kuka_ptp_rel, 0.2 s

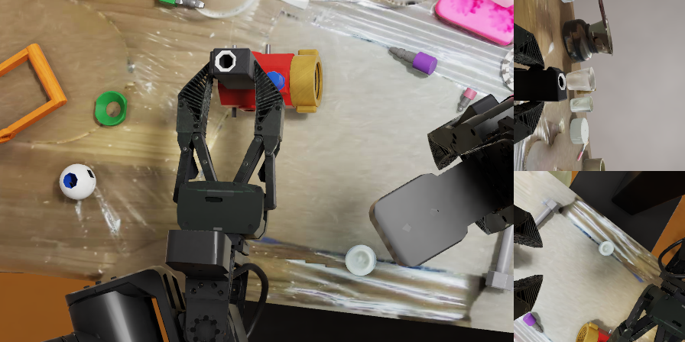R joints -93 -74 140 -139 2 24 35, 202 -192 135, -6 32 -95, 86 50 11, 34. L joints 2 19 -70 -73 3 -27 69, 314 22 100, 99 -2 -10, -3 -99 -12, 39. Camera 146 -210 901, 8 25 -96, 2 -97 -25

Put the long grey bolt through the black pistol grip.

R: PTP_REL {A1 -0.08, A2 1.73, A3 1.99, A4 -0.13, A5 6.50, A6 -1.38, A7 2.99}
R: GRIP(35.3)
L: GRIP(0.0)
